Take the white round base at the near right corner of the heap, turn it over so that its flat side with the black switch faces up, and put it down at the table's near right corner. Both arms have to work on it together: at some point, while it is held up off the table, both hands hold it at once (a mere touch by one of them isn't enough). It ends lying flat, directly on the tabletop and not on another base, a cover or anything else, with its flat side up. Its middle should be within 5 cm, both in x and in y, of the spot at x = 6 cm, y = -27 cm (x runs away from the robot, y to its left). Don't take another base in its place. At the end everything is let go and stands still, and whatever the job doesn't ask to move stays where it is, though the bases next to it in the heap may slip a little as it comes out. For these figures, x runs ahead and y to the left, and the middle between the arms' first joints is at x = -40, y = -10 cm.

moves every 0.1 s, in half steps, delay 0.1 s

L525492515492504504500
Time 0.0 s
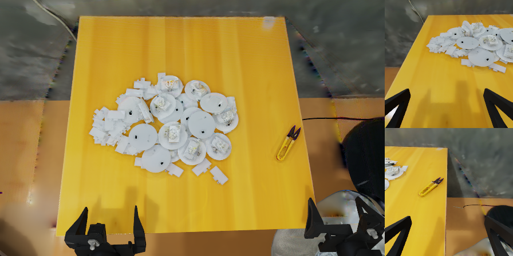C569 R578669277498536593600497504099e593667157 L461673271495538592600502504099e455667151

R498504498 L553482530484510507500
R496506498 L556466541492510508500
R498504498 L562458547496510506492
R498504498 L570474539488512505492
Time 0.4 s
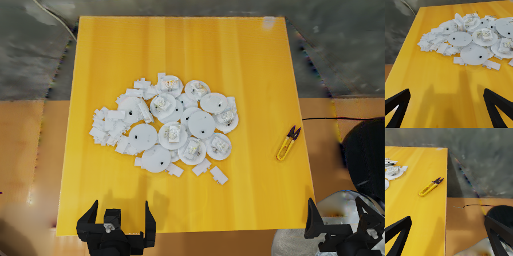C569 R578669277498536593600497504099e593667157 L467673274497549587600507500097e456668158

R498504498 L578472548488512507500
R498504498 L552474536496508504500
L555482534494508502492
L559492533486510507492
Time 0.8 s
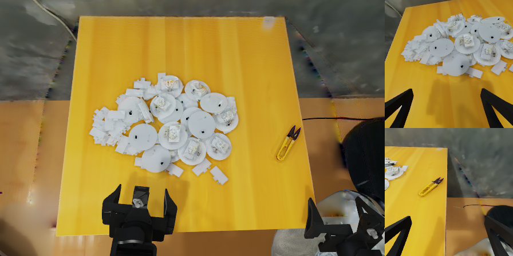C569 R578669277498536593600497504099e593667157 L478669280499556583599511494089e460668169

L580480550486512507495
L558476539494508504500
L555486534492508504491e509486558
L559498533486510509491e507482568
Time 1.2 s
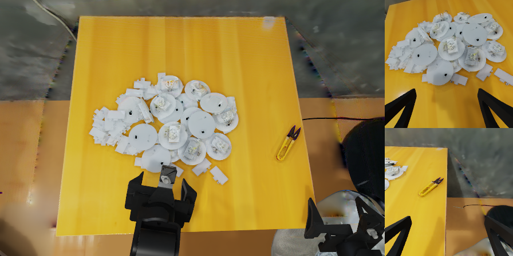C569 R578669277498536593600497504099e593667157 L488668286501564577598513487080e464666181

L574488547485514511500
L546484536494508506500
L557492533492510504491
L563502531482510509491e515470569
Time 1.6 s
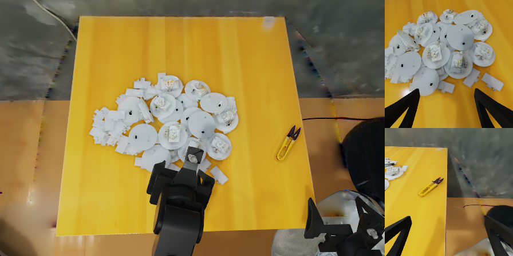C569 R578669277498536593600497504099e593667157 L498668291502572570596517480071e466663192

L578494546482512509495e522458591
L556482539494512506500
L553500530488510505491
L559516529478512509491
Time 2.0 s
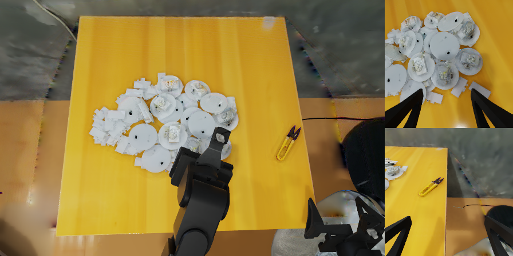C569 R578669277498536593600497504099e593667157 L507668297501579562594520473062e469657205

L568504539480514509495
L562496539484514507500e519446575
L545510528482512507500e505450564
L525516523485510513500
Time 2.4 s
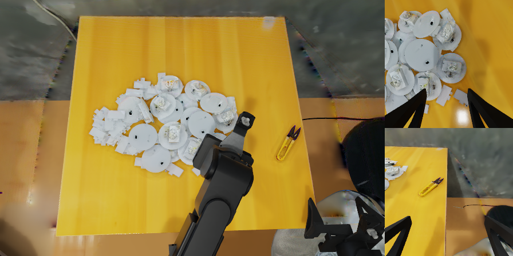C569 R578669277498536593600497504099e593667157 L518670302502587550590520462055e474650215

L521512519488508507500
L522506511492506504500
L524502511492506504500e503468532
L520502511492506504500e496464536
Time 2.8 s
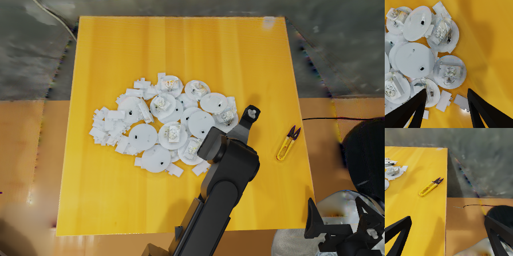C569 R578669277498536593600497504099e593667157 L521674305500591541588520457055e475645221

L503500518496506510500
L499506514494506508500
L499512512492506508500
L505508512492504506500
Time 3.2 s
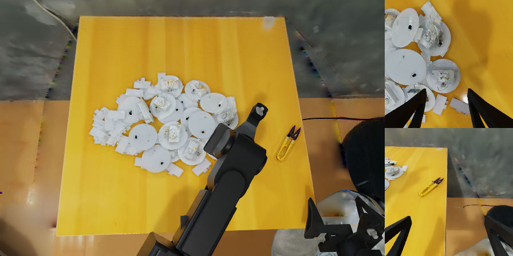C569 R578669277498536593600497504099e593667157 L523676306498593537585521452055e475640226

L505498512494502504500e497468526
L514492507e497476520
L502488510504504504500
L500492506
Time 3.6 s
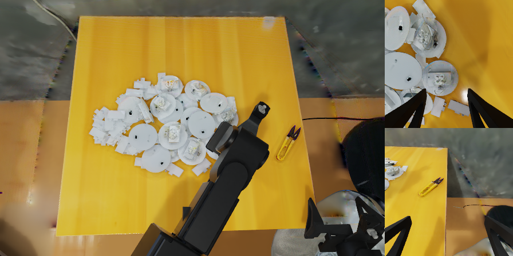C569 R578669277498536593600497504099e593667157 L524677307498595532584519450055e475636229

L498494506
L498494506
L498494506
L498494506
L498496504
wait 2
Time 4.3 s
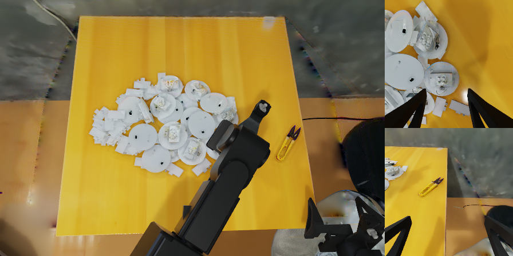C569 R578669277498536593600497504099e593667157 L524676307498594533584520449055e475635230

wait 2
L496508506500498500500
L493514512498496500500
L493520512496496502500
L497520512496496500500
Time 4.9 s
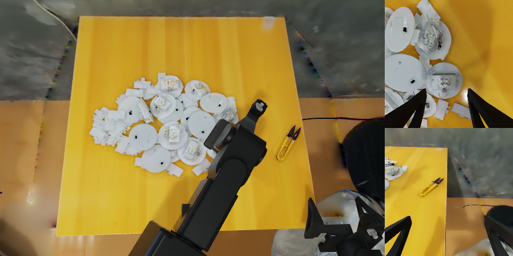C569 R578669277498536593600497504099e593667157 L522678309496595532584520451055e475635231

L504516506e501482514
L510514500e501484512
L504508504
L498512502
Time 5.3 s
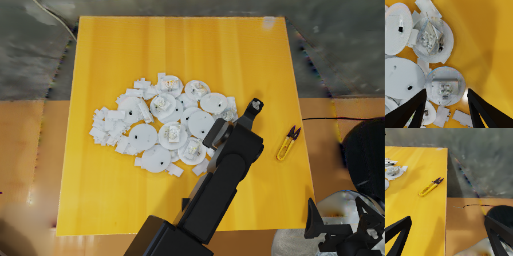C569 R578669277498536593600497504099e593667157 L522681310496595531585520451055e476632233

L500514500
L500514500
L502516500
L504512498
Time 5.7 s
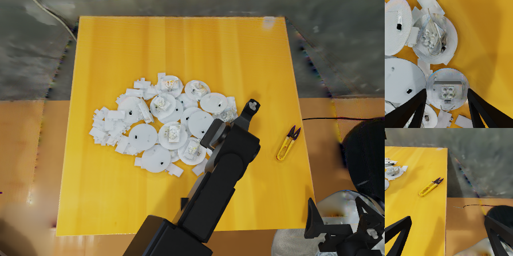C569 R578669277498536593600497504099e593667157 L521684311495595531585520452055e476632233

L506506496e498490508
L510500498e498490506
L500496504
L498496504
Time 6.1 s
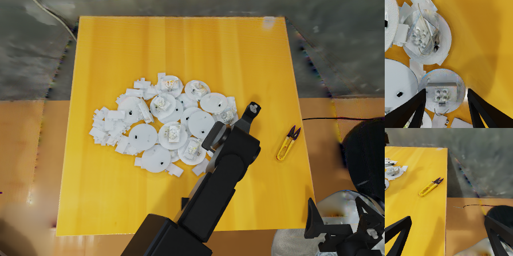C569 R578669277498536593600497504099e593667157 L522686310497595530585518451055e475631233

L498498502
hold
hold
L502498500500500500460
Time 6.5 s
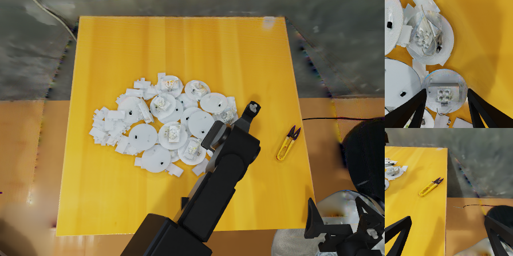C569 R578669277498536593600497504099e593667157 L522685310496595531585519451055e475630234

L502498500500500500460
L502498500500500500473
L502498500500500500484
L502498500500500500484
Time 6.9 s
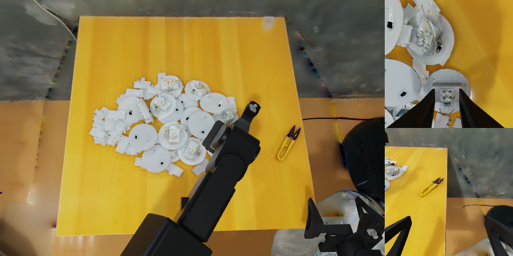C569 R578669277498536593600497504099e593667157 L522685310496595531585519451031e475630234

L502498500500500500484
R496496502500496504500 L508498496
R490492504498494510500 L512498493
R486488505497490518500 L519498487
R484478509497486522500 L523498485
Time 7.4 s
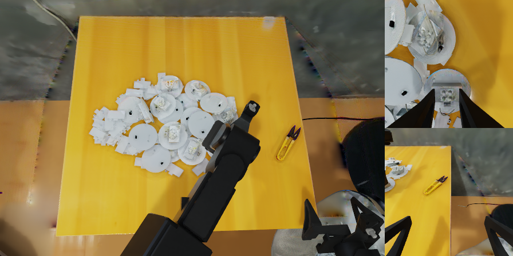C569 R575670276492538592600503508099e594667157 L521685310496595531586519452031e475630234

R489472514497488520500 L523492483
R491470516501488520500 L523488479
R485474513499488522500 L525484479499504484490e480506495
R487478511497488520500 L523484479497504470490e464514490
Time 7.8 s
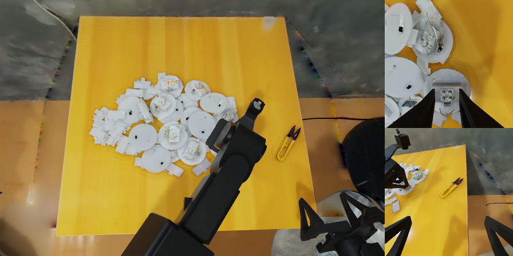C569 R570667277476538589596521518099e595667160 L525680309498595531587517453031e475631233

R485478513499486522500 L503480484499504470490
R487482513497486522500 L499482484498500464490
R489488514495488520500 L507484478498502462490
R485486513495488520500 L513482475496502460490
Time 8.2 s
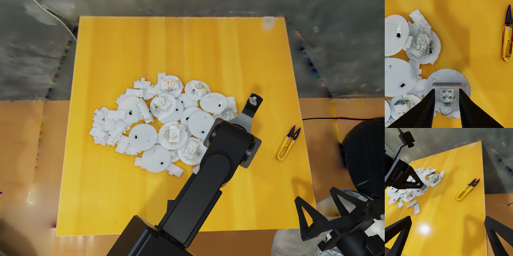C569 R565663279460535585589537527099e597667163 L527674308521593530587497451031e468633231

R483486513495488522500 L507482476496502460490
R485484513497488522500 L503482480498502462490e463524474
R485486513497486522500 L499486478496500462490e463522474
R485488513495486522500 L497488478498500466490
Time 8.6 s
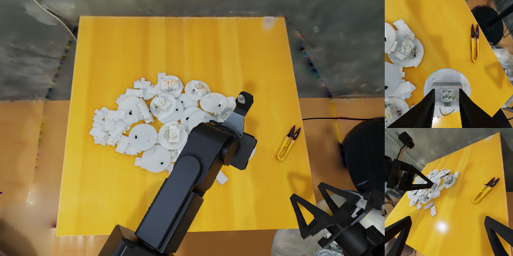C569 R560660280445529578578552535099e597667167 L530667305547584528581471450031e462638227

R487492515495488522500 L501488476496500462490
R485490515497488522500 L505490472494502462490
R483492513495486522500 L497490478496500464490
R483490513495486522500 L495490478496500462490
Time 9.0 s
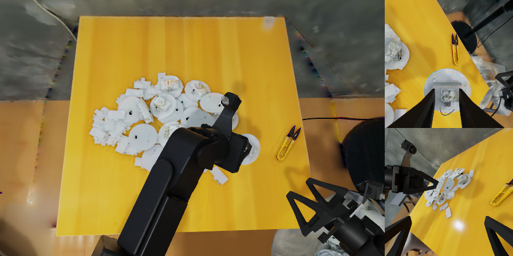C569 R555658281433522571564565540099e597666172 L531662302568568526570450449031e459642222

R481490515495486522500 L497494476496500462490
R479492513495486522500 L497498478494500462490
R477494513495486522500 L497498476494500462490
R475494513495486524500 L495500480494500464490
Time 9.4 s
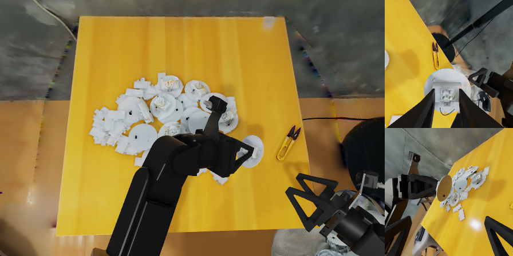C569 R552656283424512563549576544099e596666177 L531655299585546524552432448031e457647217

R471494515495484524500 L497508478492500464490
R467494513493484524500 L499512478490500464490
R469494513493484524500 L501512476490500462490
R469494511495484524500 L507512478492500464490
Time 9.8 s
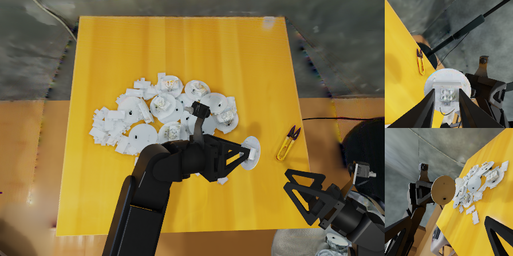C569 R548655285416501555530584545099e595665182 L529652297594523523532421448031e458650213

R477498511497490514500 L513516483493500476490
R480498509497492512500 L513516485493502480490
R480494505497490514500 L511508482493502476490
R478494509497490516500 L511514482491500476490
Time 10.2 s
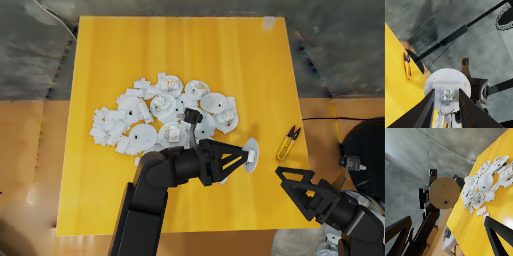C569 R545654286413493549518588545099e593665185 L529650295597506523517416449031e460652210

R482494507497492512500 L513520483491502482490
R482496507498492510500 L511520482491502480490e511508488
R482492505497490514500 L509510482493502470490e512508491
R482494507497492512500 L511524480493502482490
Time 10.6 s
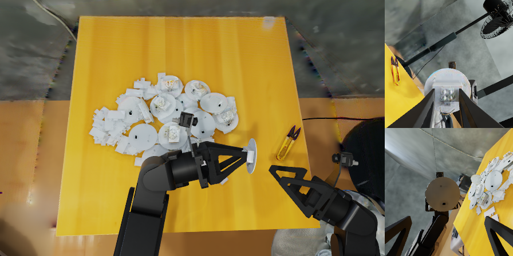C569 R543654286411486544508589544099e591664188 L528648294597490522503414449031e461653209

R486496505500496506500 L515532485490502494490
R492496502 L519522485494504498490
R494494502 L517516487
R494494502 L515512489
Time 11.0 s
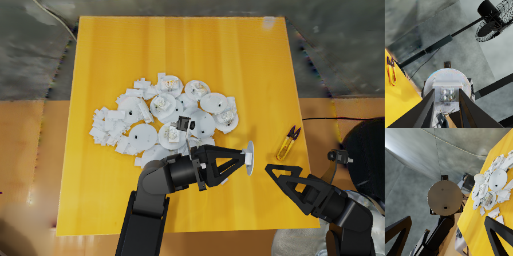C569 R542654287411484543504590543099e590664189 L528650293596486523499413451031e462654209

R492494502 L515510489
R494494502 L512510491
R496496502 L508512492
L502508496
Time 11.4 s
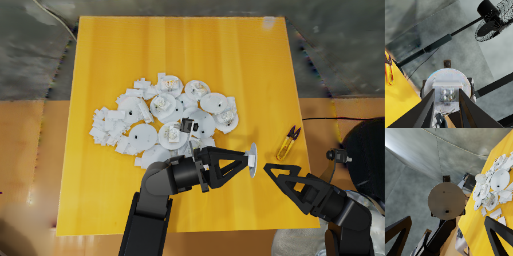C569 R541653287411483542503590544099e590664190 L530651292597485522498412452031e463654209

L500502498
hold
hold
R484498505
R471496513500500498500
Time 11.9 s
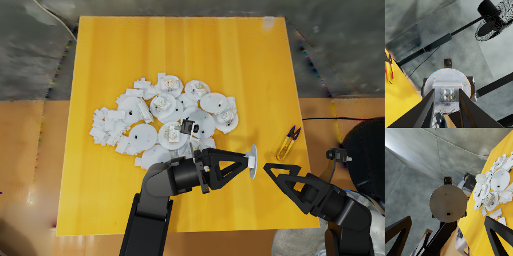C569 R541653287411483542503590544099e590664190 L530651292597485522497412452031e463654208

R473496511
R480498509
R484504509
R478504509
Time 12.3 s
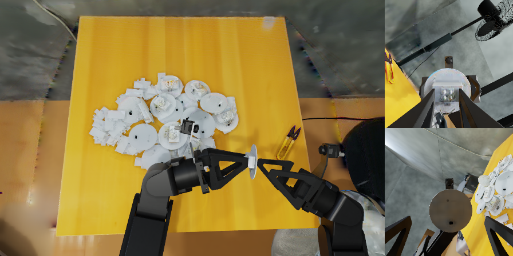C569 R536652289411482542503590544099e587664193 L530651292597485522497412452031e463654208

R480502509
R488502507
R490504506
R488504505
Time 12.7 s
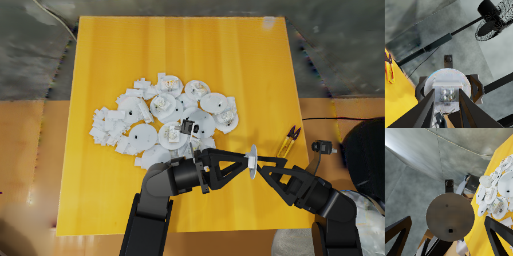C569 R533651291411482541502590544099e586663194 L530651292597485522497412452031e463654208

R484504507e504496510
R486502507e506496510
R494504502
R506504502
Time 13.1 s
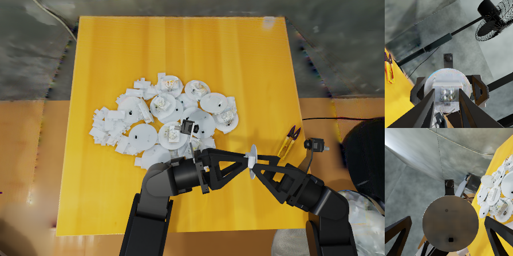C569 R529651291411482541502590544099e585663196 L530651292597485522497412452031e463654208

R508506502
R508506502
R508506502
R508506502
R508504502
R506504502
hold
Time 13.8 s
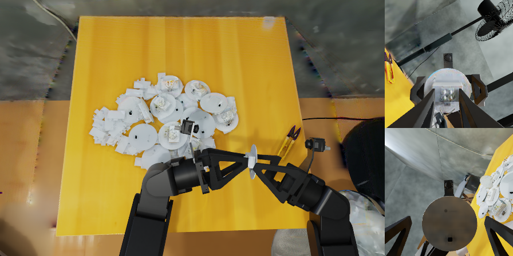C569 R530651292411482541503590544099e586663196 L530651292597485522497412452031e463654208

hold
hold
hold
R500500500500500498460
R500500500500500498460
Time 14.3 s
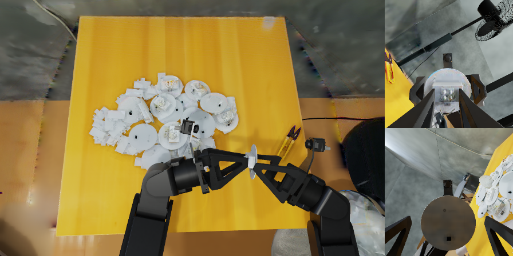C569 R530652292411483542503590544092e586663196 L530651292597485522497412452031e463654208

R500496500500500500465
R500496500500500500484
R500496500500500500484
R500498500500500500484
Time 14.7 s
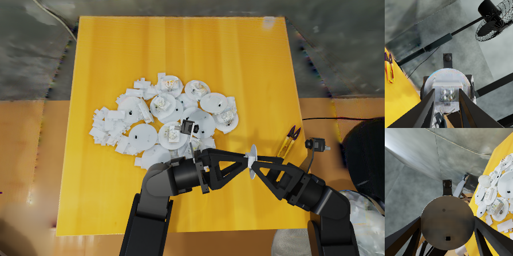C569 R530652292411484542504590543067e586663196 L530652292597486522497412453031e463654208

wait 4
L500500500500498500515
L500500500500500500515
L500500498500500500512
hold
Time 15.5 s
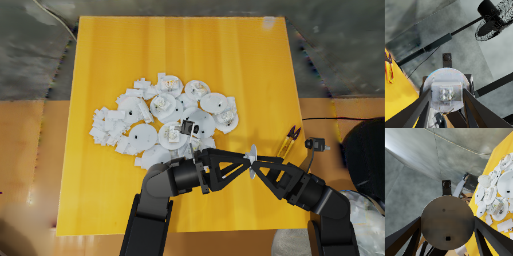C569 R530652292411484542504590543067e586663196 L530652292597485522497412453042e463654208

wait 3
R508500498 L490500500
R516500499 L480500501
R526502497499500488490 L462502504
R532502495497500476490 L446502506
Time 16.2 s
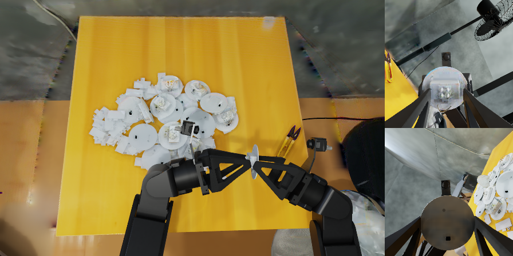C569 R532652292410486542506590543067e588663196 L530651291597485520496412453043e462654208

R536502492502498466490 L431504511
R535504490502498464490 L431504511
R529510485500498462490 L452502510
R527508481500498462490 L464500508
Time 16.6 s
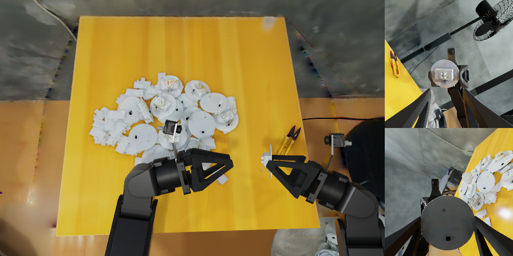C569 R540653292410507543527587542067e596661196 L521652291597485521496412453043e458654207

R527512481500498462490 L476498509e478490505
R527518479500498464490 L480498509e478490507
R525524479498498464490 L486504505
R523528477496498462490 L490498508
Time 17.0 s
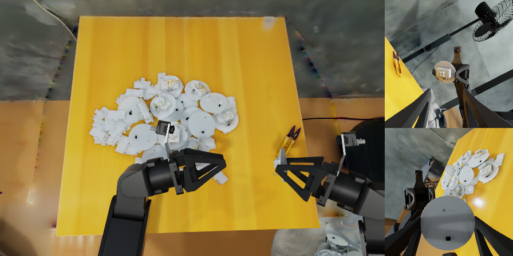C569 R547655291416532543550576541067e604658195 L518652291597485521496412453043e455654207

R519530475496496462490 L492496508
R517530475498496464490 L492496508
R517532477498498464490 L492498506
R515534477496498464490 L492496506
